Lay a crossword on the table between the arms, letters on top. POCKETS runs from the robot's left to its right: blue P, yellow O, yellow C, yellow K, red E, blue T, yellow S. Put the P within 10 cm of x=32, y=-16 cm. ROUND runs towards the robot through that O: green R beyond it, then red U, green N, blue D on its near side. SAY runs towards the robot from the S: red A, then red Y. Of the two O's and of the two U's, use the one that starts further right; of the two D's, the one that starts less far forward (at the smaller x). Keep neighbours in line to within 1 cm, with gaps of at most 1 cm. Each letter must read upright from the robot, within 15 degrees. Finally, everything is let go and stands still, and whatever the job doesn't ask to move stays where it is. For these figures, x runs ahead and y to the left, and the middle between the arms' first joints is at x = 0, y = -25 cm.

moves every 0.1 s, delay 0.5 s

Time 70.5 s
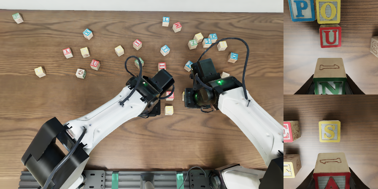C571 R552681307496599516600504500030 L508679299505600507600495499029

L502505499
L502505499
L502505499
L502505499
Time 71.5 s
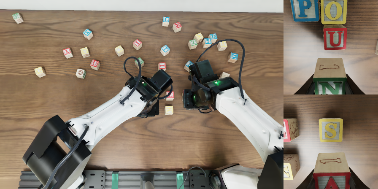C571 R552683307496599515600504500030 L507681299505600506600495500029

R501510500497500498490 L506505497497500498490
R501515500496500498490 L505513498496500499490
R500516501496500498490 L504518498495500501490
R500519503496500499490 L503520500496500502490
R499522505496500499490 L504519503
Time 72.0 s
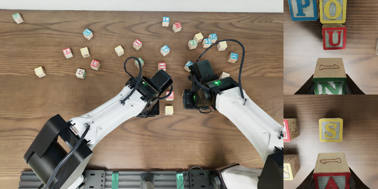C571 R552683307496599515600504500030 L507681299505600505600495500029

R500518503497500499490 L504513504
R500513501497500499490 L502510501499500501490
R501508499 L499508499
R501507499497500499490 L499507499498500502490
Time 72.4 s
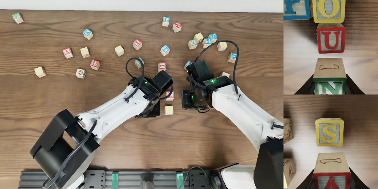C571 R552688308498599511600502500030 L508687298504600500600496500029

R501506498497500499490 L499506498
R501506498497500499490 L498506498498500502490
R501505498 L498506498
R501506498497500499490 L498508498498500503490
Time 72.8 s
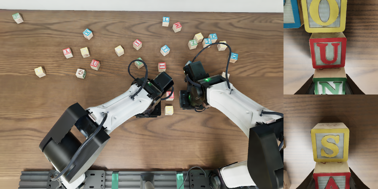C571 R551693308499600508600501500030 L509691299504600499600496500029

R501501500499500500514 L499503499499500502514
R500497502501500500512 L500498500500500500512
R500497502501500500522 L501498500500500500522
R500497502501500500513 L501496501501500500514
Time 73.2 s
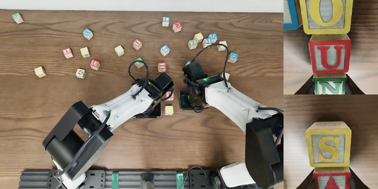C571 R552695308499600506600501500030 L509693299503600498600497500029

R500497502501500500507 L501496501501500500507
R500497502 L501496501
R500497502 L501496501
R499497502 L501496501
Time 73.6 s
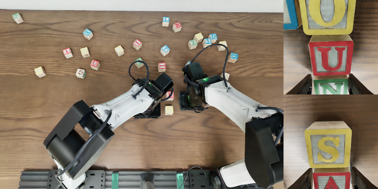C571 R552695308500600505600500500048 L509693299503600498600498500047

R498475502506500503500 L501476502504500497500
R498452503512500505500 L500455503508500493500
R496437515515497506500 L503436513513504491500
R495436526514495506500 L505428523515507491500
R492458535507492504500 L498447534512512495500
R491474538503489502500 L491464542511516499500
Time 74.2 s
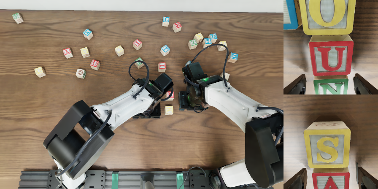C571 R552694308500600506600500500054 L509693298502600497600498500054

R491489532499489501500 L486477539508517501500
R490497532499488501500 L487489539506519503500
R489496536501487501500 L487499541505520503500
R489494538502488502500 L487504539504520503500
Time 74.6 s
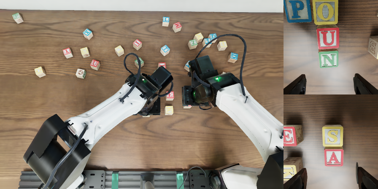C571 R551676313496598520600504503054 L509675303511599507599490497054

R489495538502488501500 L486501539504520503500
R489496538502487501500 L487496541506521502500
R489496538502487501500 L488494541506521502500
R489497538502487502500 L487494541506521502500
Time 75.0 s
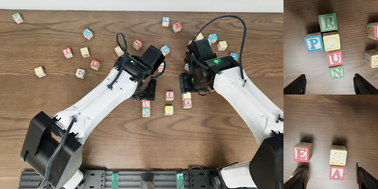C571 R547673324495598519599503513054 L504671315511599511598491483054

R489497539502487502500 L487495541506521502500
R490497537502487501500 L487496540506521501500
R490497538503487501500 L487496540506521502500
R489497539503487501500 L487496541506521502500
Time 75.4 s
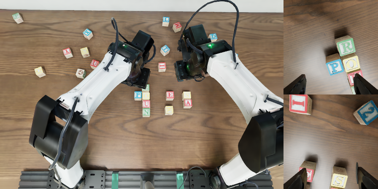C571 R544672335493598521597501524054 L497672328510599513595495468054

R490498537502488501500 L488496539506520502500
R490500537502487501500 L487496540505520502500
R490502538503487501500 L487496540505521502500
R490502538503487501500 L488497540506520501500
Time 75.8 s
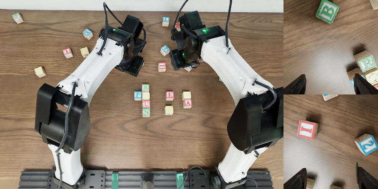C571 R540671347492597523594500534054 L492671340510598516588498453054

R492507537503487502500 L487501540507520502500
R493511538505487502500 L487504540507521502500
R496513534505488502500 L489506536506520502500
R498515524503490501500 L493509531507518502500
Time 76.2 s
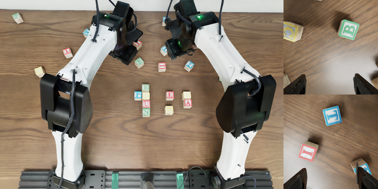C571 R536670359490596525590498544054 L486671353511598518580503440054

R498515517502491501500 L499510527509517501500
R499511511501494502500 L503505519508513500500
R497512507500495502500 L503507509503509500500
R496513503499496502500 L501511502499506500500
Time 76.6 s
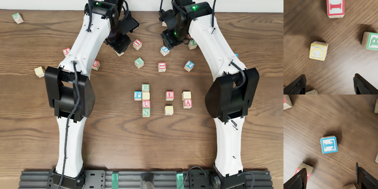C571 R533673371487595529584495553054 L480672366512597522569508428054

R496515501498496501500 L500515501498504500500
R495518499497496501500 L500515500498503500500
R495521497496496500500 L500513499498502499500
R496522496496497500500 L499515498497502499500
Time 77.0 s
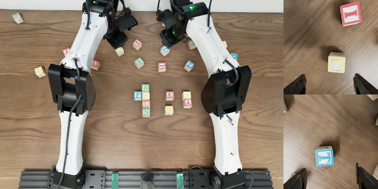C571 R532676374487595529581494558054 L479675371513595527560514421054

R495522495496496500500 L499516497496502499500
R494523494495496500500 L499517497496502500500
R494520495495496500500 L500517497496502500500
R495518496496497500500 L500513498497502499500
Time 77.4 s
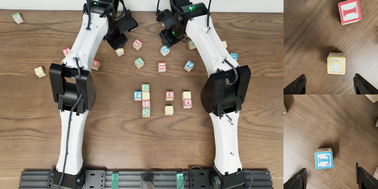C571 R532677374487595529581493558054 L479677371513596525559513420054

R496515497497497500500 L500510498498502499500
R497511498497497501500 L500508498
R497511498498497501500 L501508498498502499500
R497511498498497501500 L501507499
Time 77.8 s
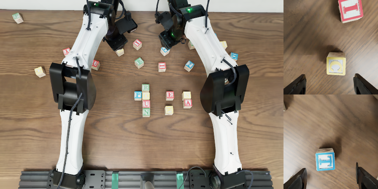C571 R531680374487595528580494559054 L479680371513596524559512420054

R497511497497497500500 L501507499
R497510497497497500500 L501507499
R497510498498497501500 L501507499
R497509499498497501500 L501507499
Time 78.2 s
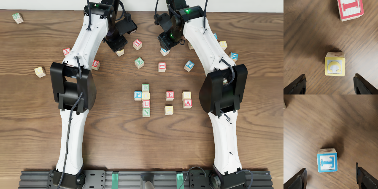C571 R531681373487595527580494559054 L478680371512597523559511420054

R497510499498497501500 L501507499
R497510498498497501500 L500507499
R497510498498497501500 L500507499
R497510498498497501500 L500506499
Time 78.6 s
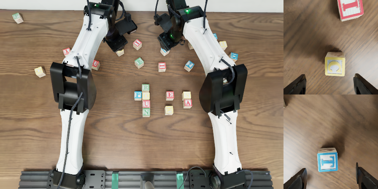C571 R531681373487596527580494559054 L479680371513597523559511420054

R497510498498497501500 L500506499
R497510498498497501500 L501506499
R497510497497498501500 L500505500
R498509498497498501500 L500505500
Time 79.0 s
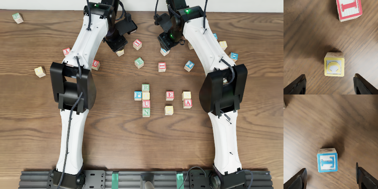C571 R531681373487595527580494559054 L479681371513597522558511419054

R498507498 L501505500
R499502499 L500504500
L501504500
L501504500
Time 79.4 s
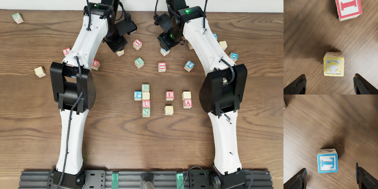C571 R531682373487595527579494561054 L479681370513597522558510419054

L501504500
L500504500
R499498501 L501504500
R499498502 L500504500
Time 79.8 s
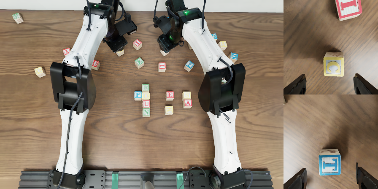C571 R530684373486596525579495561054 L479681370513597522558510419054

R500498503 L500504500
R500498503 L500504500
R500509503501501500500 L501517499
R501520503 L502530498498501499500
R502529500 L501533495497501500500
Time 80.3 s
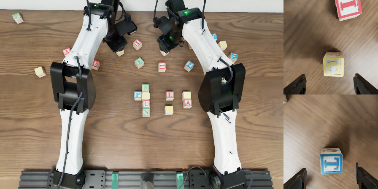C571 R530684372486596524579496562054 L479681370514597522558510419054

R503532495498502499500 L501529497
R503524496 L501522497
R503518496 L501517496
R503511497499502499460 L501510498499501500461
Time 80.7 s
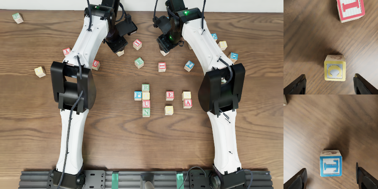C571 R530685374485595527579495562054 L479686370514597522558510419054

R502507497499502499460 L501505499500501499460
R502506497499502499481 L501504499500501499481
R503506497499502499485 L501505498499500500485
R503506497499502499485 L500505497499500500485
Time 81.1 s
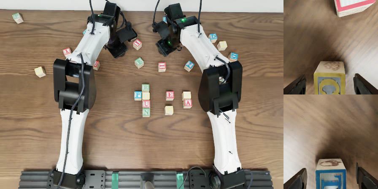C571 R530693373485596526579496562054 L479693370514597521558509419054

R503506497499502499485 L500504498499500501485
R502483497501501500490 L500482499502500500490
R501461497503501501490 L500460501505500500490
R505441502506500502490 L506441504509500500490
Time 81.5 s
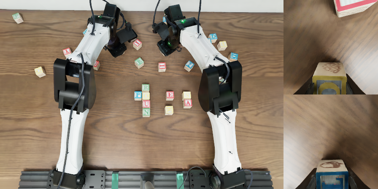C571 R530694373485595526579496562030 L479694370515597521558509419030

R508420512512499504490 L512422509514500499490
R504424519515499505490 L512425515516500499490
R505425509513494504490 L511428509512493500490
R507432496509489501490 L510437499506485500490
R508447481505485500490 L510445491504479500490
R509455474505483499490 L512446489505475500490
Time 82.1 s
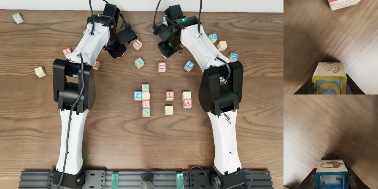C571 R531690371486597522578497562030 L479690368514597520558508419030

R509464477504487500490 L508452491506480500490
R509473476504486500490 L508462484504479501490
R510480472505484500490 L507473474501476502490
R511483465505482500490 L508480467499473502490
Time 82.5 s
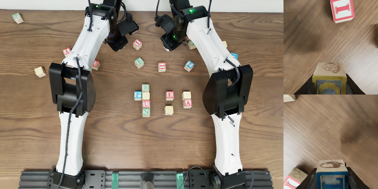C571 R531676369483595525573495568030 L481677368512597523564510424030

R511480463506481500490 L512482466500472502490
R511480462506481501490 L513481470503471502490
R511483462506480501490 L512480473506470502490
R511486461505480501490 L510481473507470502490
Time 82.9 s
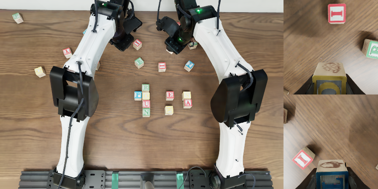C571 R533673360481596522562495578030 L485672362506597523578510438030

R510488461505480501490 L509482471506469503490
R509489462506480501490 L510486471507469503490
R509489462506480501490 L513491472508470504490
R509492462506480502490 L509495481509472502490
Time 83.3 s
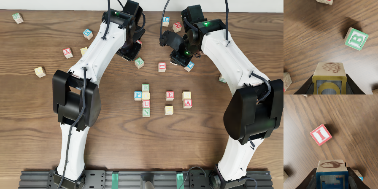C571 R536672346477596518546494589030 L490673350498598518590510457030

R509495463506480502490 L505496492511474501490
R508501471506482502490 L495503501508480501490
R506503480506484503490 L488506505505485501490
R505504486505487503490 L487509506502490502490
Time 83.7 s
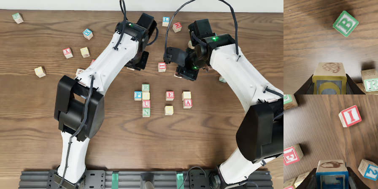C571 R539672332475596514528493596030 L495675340488598516597514482030

R504500491504491503490 L488507505501493503490
R502498496504494502490 L491505504505473498490
R501498499505497502490 L494503503509451493490
R500500498503498501490 L495500502510447492490
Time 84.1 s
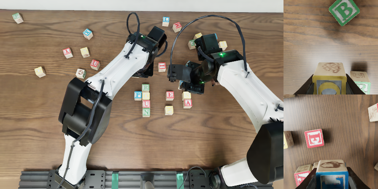C571 R542675322471595511510491599030 L497680337485597517599516500030

R499502496 L495499502509454494490
R498501498501498501490 L495499502508464496490
R498503497 L496499503507470497490
R498504497499498500490 L495499502506474498490
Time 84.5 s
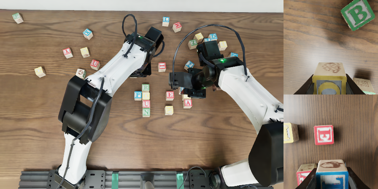C571 R542679320470595510502490599030 L495682338484597515597513520030

R498507496 L495499502506475498490
R497508495498498499490 L496499502505476498490
R497506495 L496498502504482499490
R498504496 L496498502504489501490
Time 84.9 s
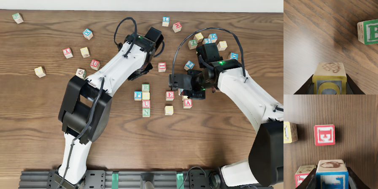C571 R543680320470595511502489599030 L495682338484598515582505557030

R499502498 L496498502503494502490
R500502498 L496498502502496502490
R500502498 L496498502502497502490
R500501498 L496498502502497502490
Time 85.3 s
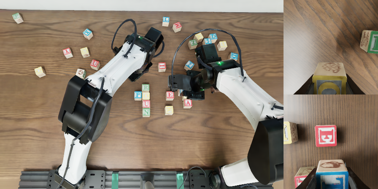C571 R542682319470595509501491600030 L495682338484598515569500573030

R500501498 L496498502502498503490
R500501498 L496498502502498503490
R500501498 L496498503502498503490
R500501498 L496498502502498502490
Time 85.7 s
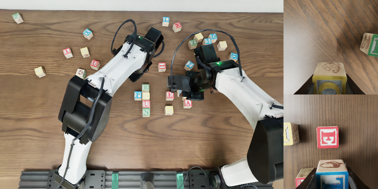C571 R542682319470595508500491600030 L495682338484598515566499575030

L496498502502498502490
L496498502502498503490
L496498502502498503490
L496498502502498503490
L496498503502498503490
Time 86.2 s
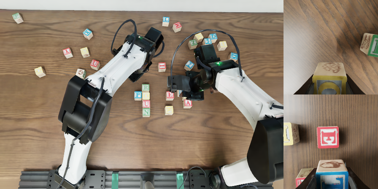C571 R542682318470595508500492600030 L495682338484598515566499575030

L496498502502498502490
L496498502502498502490
L496498502502499502490
L496498502502499502490
L496498502502499502490
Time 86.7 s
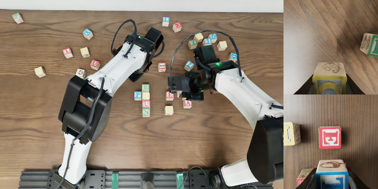C571 R542683318470595508500492600030 L495682338484598515565499576030

L496498502502499502490
L496498502502499502490
L497498502
L498498501
L499498501
L499498500
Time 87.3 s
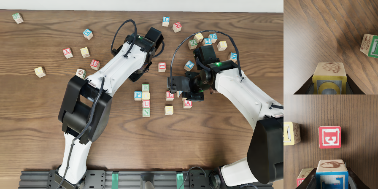C571 R542683318470595508500492600030 L495682338484598515565499576030

L500498500
L500498500
L500497501
L500497501
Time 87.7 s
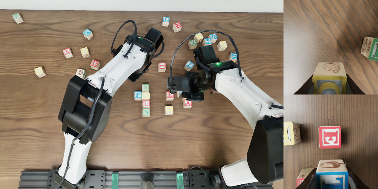C571 R542683318470595508500492600030 L494682339482597516565499576030

R496500501500500502490 L501501501500500500490
R493501501500499504490 L501504501
R494502500499499504490 L501507502499500501490
R495503499498500504490 L501511501
R496512498495500503490 L501513501
R497520498493500502490 L502512502498500501490
R497526499492500501490 L501515500
R497528500493501501490 L501520500497499502490
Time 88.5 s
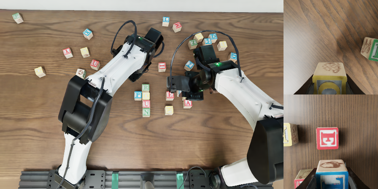C571 R541683319470595509499490600030 L494682339482597516565499576030

R497522500494501502490 L501517500
R497518498494501501490 L501515500
R498516496494501501490 L501511500498500501490
R498515496494501501490 L500510498
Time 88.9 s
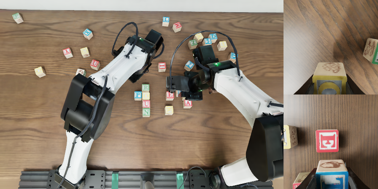C571 R541686319469595506499493600030 L494687339481597514565502576030

R498515495494501501490 L499511498497500502490
R498515495494501501490 L499510498497500502490
R498516494493501501490 L500511498497500502490
R498516494493501501490 L500511498
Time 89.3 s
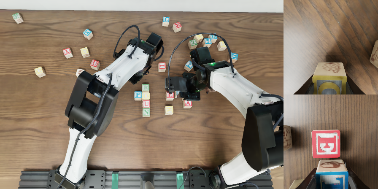C571 R541690320470595505499495600030 L494691339480597513564503577030

R498510496495501502514 L501503500499500500514
R497501499498501502511 L501497501500500500511
R497500499499501502522 L501497501500500500522
R497500499499501502513 L502497501501500499514
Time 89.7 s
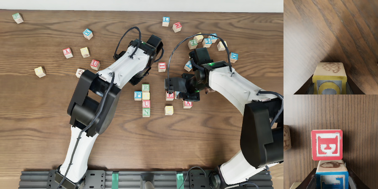C571 R541692319470595503499497600030 L494694338479597510564506577030

R497501499498501502507 L502497502501500499507
R497500499 L501497501
R497500499 L501497501
R497500499 L501497501
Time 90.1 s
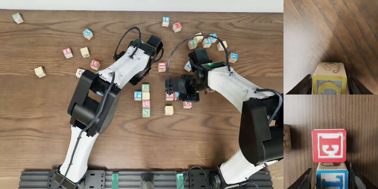C571 R541693319470595501499498600048 L494694338479597510564506577047

R498478500504501503500 L501475501504500498500
R499456501509501503500 L501453501507500496500
R498446508510506503500 L504443506508505494500
R499450513508512502500 L507440510508510492500
R506466512502519501500 L507456510502517493500
R514474510499524500500 L506469507497522494500
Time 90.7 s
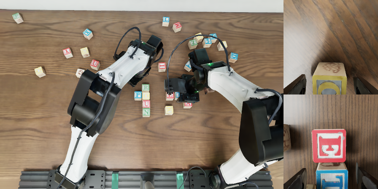C571 R541692319470595502499497600054 L494694338479597510564506577054

R518478506497526500526 L506485503493525495500
R518480505498526500526 L507498501490526496500
R521488499496527500512 L508499500490527496500
R523495491494527499500 L508498501490527495500
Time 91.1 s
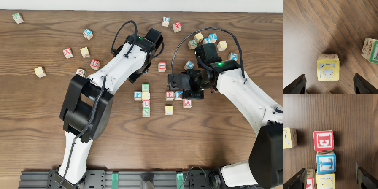C571 R541677320469594513506488599054 L494681340483597516568500573054

R524500488493527499500 L508495501491527494500
R524502488493526499500 L509491503493527493500
R524501491494526500500 L510491501494528492500
R525500492495527500500 L511492499494528492500
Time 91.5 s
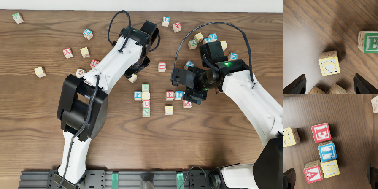C571 R545672319473595517526491596079 L493679340488599510582504557054

R524500491495527500500 L508505497494520494500
R524500491495526500500 L504518497494513496500
R524500491496526500500 L503518496495531497500
R524501491496526500500 L502514496495551498500
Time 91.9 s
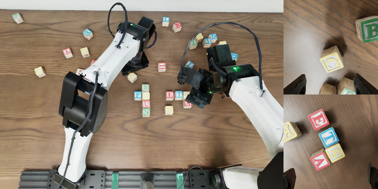C571 R551672315477596518547495588079 L494678340493600503593505536054

R524501490497526500500 L503508496496569499500
R523501491497527501500 L504505497497578499500
R524500491497527501500 L504504497497582499500
R524500491497527501500 L504505497497584499500
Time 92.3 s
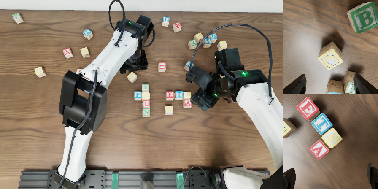C571 R557671312482596520566497575079 L494680339495600500598504518054

R525499490498527501500 L504504497497585499500
R526499490498527501500 L504504497497586499500
R526497491499526501500 L504504498497580499500
R524497492499524501500 L504504498497570498500
